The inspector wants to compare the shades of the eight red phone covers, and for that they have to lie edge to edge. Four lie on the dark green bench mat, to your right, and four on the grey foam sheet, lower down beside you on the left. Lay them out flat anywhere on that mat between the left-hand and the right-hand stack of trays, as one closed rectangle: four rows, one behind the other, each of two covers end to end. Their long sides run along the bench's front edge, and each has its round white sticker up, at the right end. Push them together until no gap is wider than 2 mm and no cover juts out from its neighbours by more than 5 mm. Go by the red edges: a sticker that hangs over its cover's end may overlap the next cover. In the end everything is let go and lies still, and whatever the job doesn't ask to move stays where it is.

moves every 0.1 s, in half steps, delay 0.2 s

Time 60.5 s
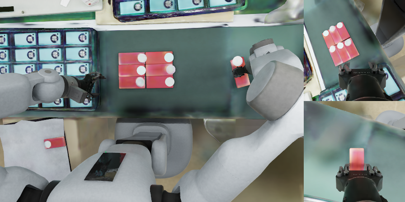C598 R561755261497600490402495479055e545596243 L416733247527596496455510411072e355580230

R424496482500538504490 L443472467505524491500
R427496481500536504490 L441474466507522493500
R427498481498536503490 L446476462509524494500e447492414
R427498481499538502490 L447476461509524494500e449494410
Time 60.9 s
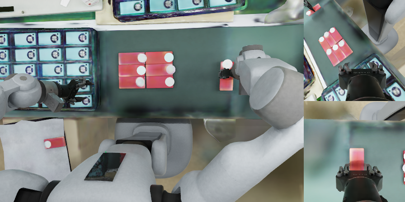C598 R546755257492599491401493508055e547593241 L404727242532595496440517422072e345576215

R426498483499536502490e511496490 L450478460509522494500
R425496480499536502490e516498489 L450480460510522495500
R424496482500538504490 L449482457512524496500
R425496480500536504490 L450484455513524498500
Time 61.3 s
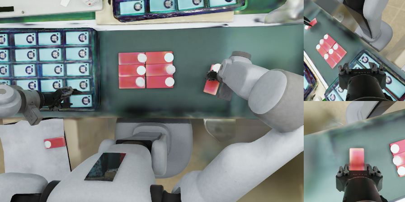C598 R534755254490599493406493532055e547593241 L394723235534594496429524434072e338574200

R428496480501536503490 L451486454513522498500
R425496478501538503490 L454488453513522498500e495492415
R425494473498538503490e520514494 L454490453513522498500e502492419
R427492474498536503490e525518494 L457492455513522498500
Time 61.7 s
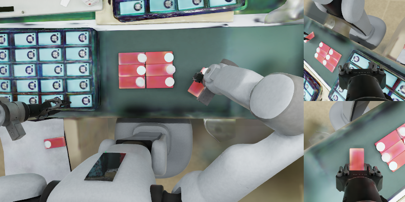C598 R520755251487599497419491557055e548593240 L382720227535594499418530451072e336570183

R432482473501536503490 L454494453513522501500
R438472467501536503490 L455496454513522501500
R437476461501538505490 L456498452513522501500e527480463
R433486464504538505490 L455502451514522504500e532476475
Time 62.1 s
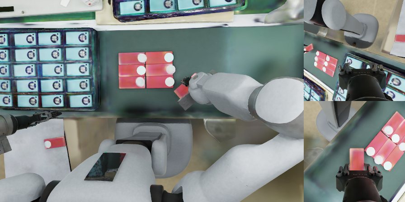C598 R507753246486599501438491578055e552596239 L372719217534594502410533471072e338568169

R430498457502536504490 L451506449513522506500
R427504458500536504490 L455508451514524504500
R430510462501536505490 L454512453515524507500
R429514466501536505490 L454516453514522508500
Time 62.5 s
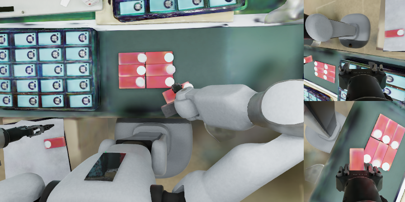C598 R493751239486599508466487593055e556604240 L361720206532595506406532494072e343565162

R435520468501532505490e478578540 L456522452514524508500
R440522475502528504490e460568543 L456526452514524508500
R458522481502520501490 L461530453511524509500
R468522487501516503490 L463536454510524511500e481512516
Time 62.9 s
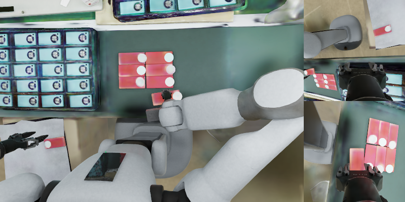C598 R481754234486598515490484598055e555619246 L352725196527596510405525515072e343565160

R480520497501512503490e461516525 L466542460512524512500e472520523
R487518499502508501490e449496530 L468546457509526512500
R497514505 L473552460506526513500
R498512503 L474556463506526513500
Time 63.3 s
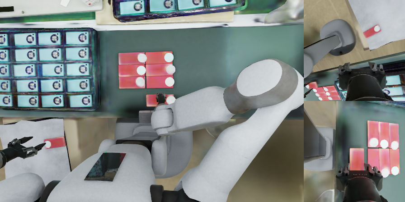C598 R476757232485598516499484599055e550626250 L345732189522597513407516533072e339568162

R499508502e456476518 L479558466506526513500
Re445462521 L479560469505526515500
R505500508 L486562473503528514500e451558534
R506500506 L487564476502528515500e451562538
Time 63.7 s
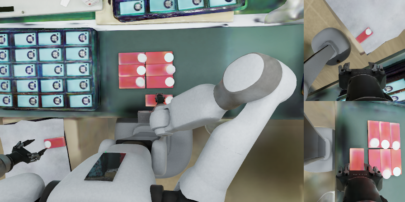C598 R474759232485598516500484599055e542624254 L339745181513598514416503554072e329579165

R504500505e460470511 L488564474500528516500
R501500505e452466513 L490566475498530515500
R505500508 L490566478498530515500
L489568479495530516500
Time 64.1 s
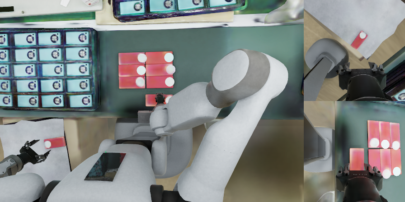C598 R475759232486598516500483599055e537621256 L337756177505599513428495569072e321590170

L493568481492532516500
Re474482505 L495568485492532516500e470586533
Re474482505 L497568489491532515500e476588532
L497566489488532516500
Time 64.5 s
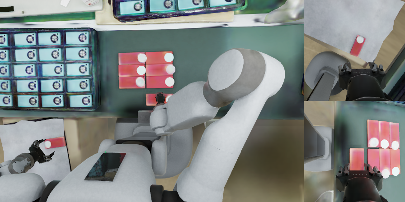C598 R475759232486598517500483599055e534619256 L334772172495599508449490586072e313608175

L497540498494518510500
L499534497493516507500
L496538495492520509500
L503540499493518507500
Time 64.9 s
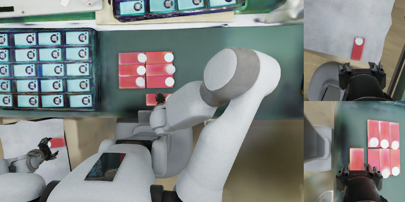C598 R475759232486598517500483599055e532618257 L334781171488599504464492593072e310620178

L499524497494510506500
L500520500495508504500
L499520502496508502500
L500520504496506502500
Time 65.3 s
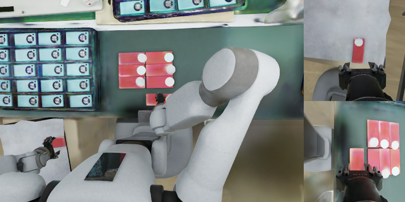C598 R475759232486598517500483599055e532617257 L334787169483599500474496597072e309628179

L498516503498506503500
L503514507499506502500
L501512503499504502500
L500512504499504502500
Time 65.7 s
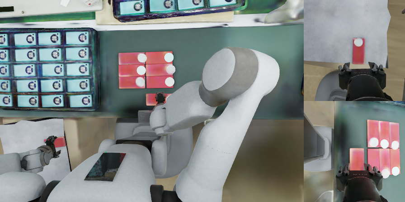C598 R475759232486598517500483599055e532617257 L334791169481598498480498598072e309633179

L501512505499504502500
L501512505499504502500
L501506505
L500502504
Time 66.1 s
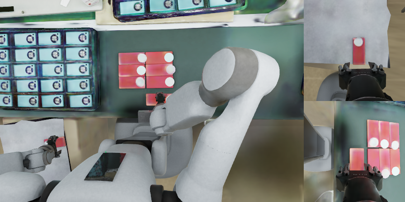C598 R475759232486598517500483599055e532617257 L334793169480598497483499598072e309635179

L500500504
L501500505
L501500505
L501500505
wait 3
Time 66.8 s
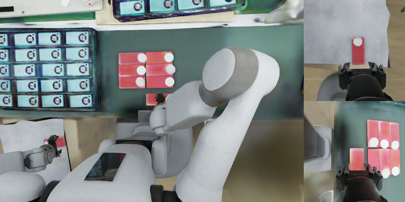C598 R475759232486598517500483599055e532617257 L334793169479598497483499599072e309636179

hold
R502508520 L488508497
R504518540 L475516494
R500520538502498501506 L465520493
R499516518 L465522488
R497510501500500500514 L457524486
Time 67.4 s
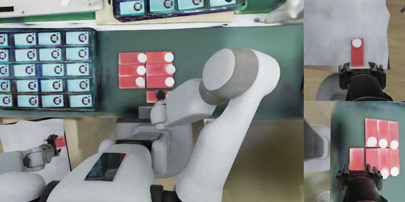C598 R475762238486597517500483598055e531617257 L330796170480598498483498599072e309637179

R497506498498500499507 L449524483
R497504501498500499505 L459520487
R496502502 L474516489
R499502506 L492510490497500501460
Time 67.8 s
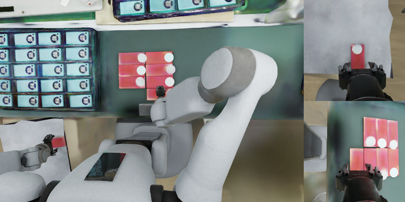C598 R475763238486598517500483598063e531618257 L323800169480598498483498599072e309638179

R499502509 L496506491497500501460
R498500511 L500504496498500499460
R498498508 L499504497500500500460
R498498503 L499474497501498498460
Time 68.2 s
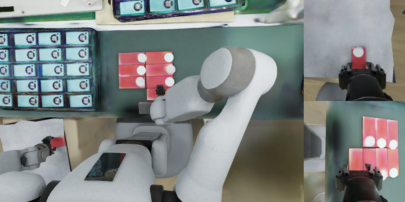C598 R475764240487598517500483599063e531617257 L321801168479598497483499599055e309638179

L501444498504494498460
L502446497501494498490
R498498499 L513448494501488494490
R499496495 L512438503505480491490
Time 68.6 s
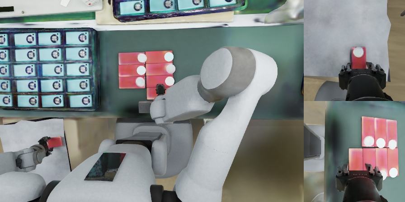C598 R475763240486598517500483599063e531617257 L320793168480598498481498598055e309630179

R500494493 L506426506507478493490
R500494493 L511454502503486495490
R508484498 L511454505503484495490
R518472501 L513440510505478491490
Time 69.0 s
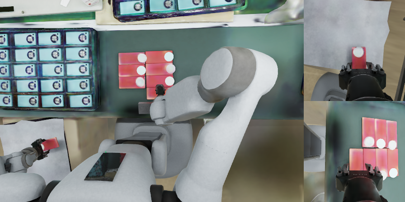C598 R475763240486598517499483599063e531616257 L321782169484599499468495595055e311616178

R524466503 L509428512503478490490e524418515
R519478500 L510458506501486494490e515452521
R528490501497500498510 L514458508500486496490
R541498502492500498510 L518442513500478493490
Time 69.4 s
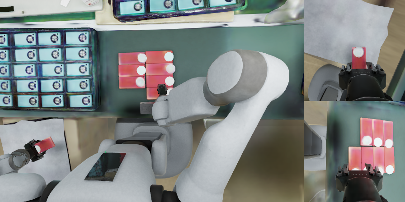C598 R478757240486598517499483598063e534610254 L323771172489599500456495590055e314603179

R551498508494500499508 L518430520501476491490
R552492511495500497500 L524434526501476491490
R552484506495502497500 L526436527499476490490e540430508
R546482509496502500500 L528440531499478490490e541436509
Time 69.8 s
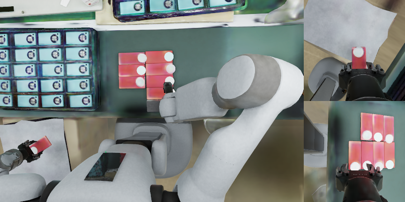C598 R487757240487599511498488599072e539604250 L326758174494600498441498581055e320591179

R560456506491500499500 L534432532496472491490
R573428511489500498500e537402424 L544424539495466490490
R577414524491502499500 L551428547495468490490
R577414524493502500500 L554436547495470490490e553446497
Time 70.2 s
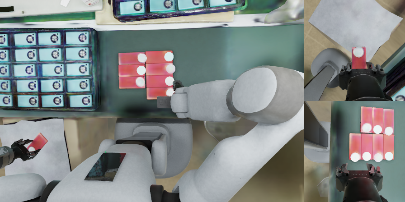C598 R496750241488599506497494600072e543595243 L331746180501600495427504569055e328578179

R568428523496502502500 L553448544495472492490e543458503
R557442521499504502500e535454423 L548458536493474493490
R546460514e530474443 L552464534493476493490
R532470513499504502500 L550466537494476494490
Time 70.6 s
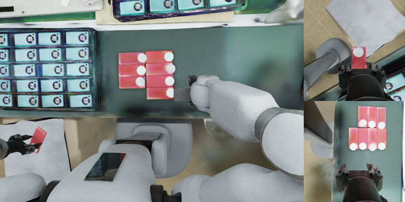C598 R511733244487599500497500600072e550577225 L343733189510599491413513548055e339567177

R524480507 L555470536494476494490
R521484508 L557474537493474496490
R515488502 L560478536491474495490
R512492503 L558480535491476495490e506496518
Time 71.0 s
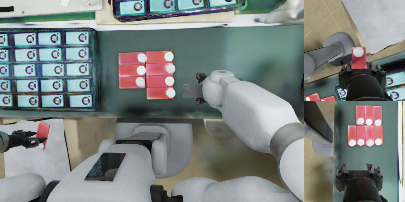C598 R516729246486599499499500600072e553574218 L352727196515598489407518532055e342565175

R506496501 L556484534493476496490e507496530
L555488529492476498490
L556490527490476497490
L558492528490476497490e514494551
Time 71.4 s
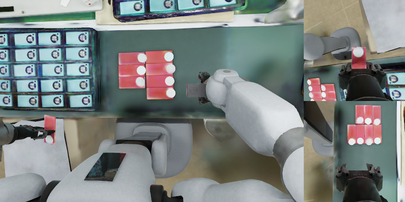C598 R517727247486599500499500600072e553572216 L365723204521597487403522509055e343564180

L557494530491474499490e523490563
L556496527490474501490
L561498528491474499490
L561500528491474499490
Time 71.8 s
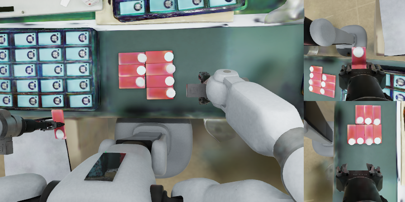C598 R517727247486599500499500600072e553572216 L377721210525596485404524488055e346563188

L561502528491474499490
L561504528491472499490
L559506529492472502490e527502559
L558508528492472502490
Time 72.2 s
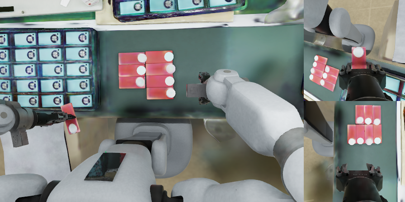C598 R517727247486599500499500600072e553572216 L389721216529594485408524469055e348564198

L559510526492472502490
L559512526493470503490
L561516528493470503490
L560518525493470503490e507526551
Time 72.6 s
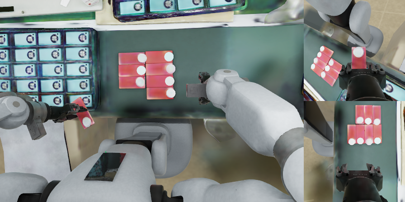C598 R517727247486599500499500600072e553572216 L404722222532594487419520445055e354566210

L560520525495470504490e501532552
L561522523496470502490
L559528519496470502490
L557532521495468504490
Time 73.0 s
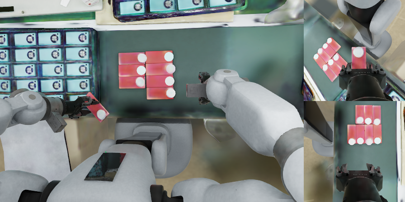C598 R517727247486599500499500600072e553572216 L415726227533594490431517429055e356570220

L555538517497468505490
L553542516500468504490e512564568
L549550509498468503490e509576569
L548554506498466503490
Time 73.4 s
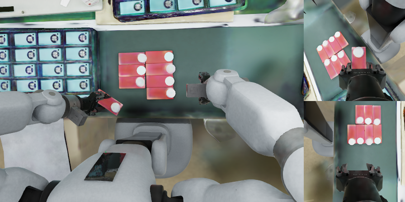C598 R517727247486599500499500600072e553572216 L427733232531595498453513413055e361580235

L540558503501466505490
L535562500501466505490
L519538495501482503490
L515536498501484503490
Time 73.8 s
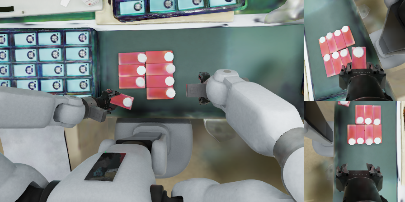C598 R517727247486599500499500600072e553572216 L435743234528596505473513405055e365594246

L513540501502478504490e539552536
L513544494502478504490e545552534
L508524498501488503490
L508522495499492502490
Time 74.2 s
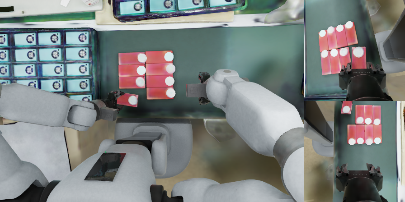C598 R517727247486599500499500600072e553572216 L439752234525596512489515402055e370606254

L506522501502492501490
L504524498501492503490
L503520499501492503490e520522510
L504516500501494503490
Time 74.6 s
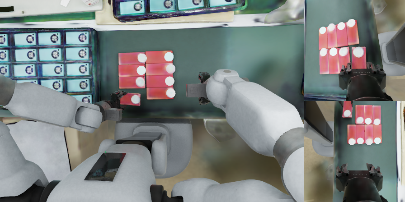C598 R517727247486599500499500600072e553572216 L440755234523596513494515401055e374612256

L503514499
L503512499502496501490
L501512498502494501490
L502512497
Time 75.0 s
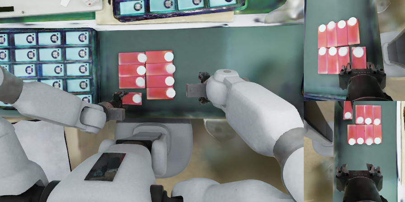C598 R517727247486599500499500600072e553572216 L441758234522596516498517401055e377615258

L501510498499496502490
L500506500
L499504497
hold
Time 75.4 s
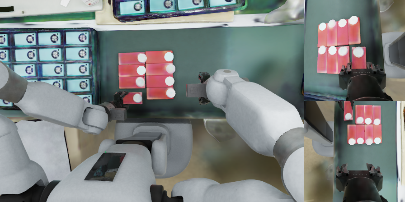C598 R517727247486599500499500600072e553572216 L441759234521596516500517401055e378618259

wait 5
L509510512
L519520526
L516520524500500500506
L509516512
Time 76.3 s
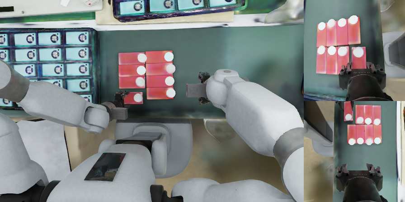C598 R517727247486599500499500600072e553572216 L442761235520597516500516401055e379619259

L505510503500500500514
L503504502501500498507
L501500505
L500502504
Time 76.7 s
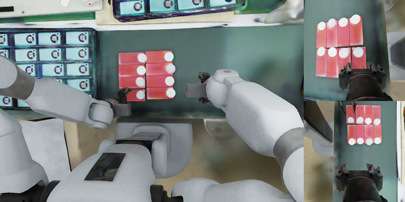C598 R517727247486599500499500600072e553572216 L444764237520597516500517401064e381621260

L499502509
L500500516
L498500515
L499500513
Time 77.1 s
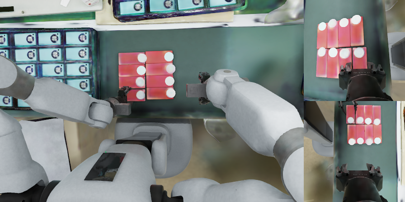C598 R517727247486599500499500600072e553572216 L444764238521597516500516401063e380621260

L500500504
L500498504
L500494500
L500490496
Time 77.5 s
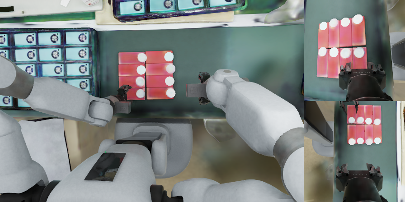C598 R517727247486599500499500600072e553572216 L444764239521597516500516401063e380620260

L489470498497500501500
L479450504
L459456517492500505491
L444474515488502509491
